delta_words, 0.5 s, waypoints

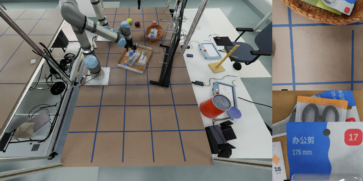R -68 887 1011, 11 99 -5, -89 13 43, 82. L 26 643 1484, 0 100 0, 1 0 -100, 87. Camera 997, -1 87 48, 100 1 0

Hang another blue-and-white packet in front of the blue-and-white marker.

R right 1 up 7 tipaway 0 close 41 L right 0
